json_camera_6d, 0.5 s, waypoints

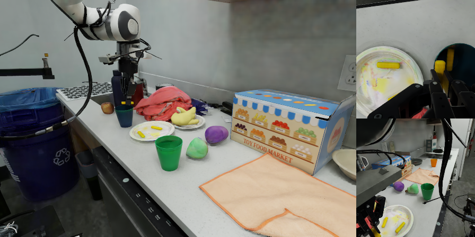R -207 -72 811, -9 96 27, -54 -27 80, 12. Camera 351, -2 -93 -37
{"arm": {"position": [-0.207, -0.072, 0.811], "rotation": [-0.838, 0.070, -0.541, -0.538, -0.272, 0.798], "gripper": 0.012}}

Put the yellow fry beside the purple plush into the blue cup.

{"arm": {"position": [-0.231, -0.079, 0.832], "rotation": [-0.832, 0.016, -0.555, -0.532, -0.307, 0.789], "gripper": 0.000}}
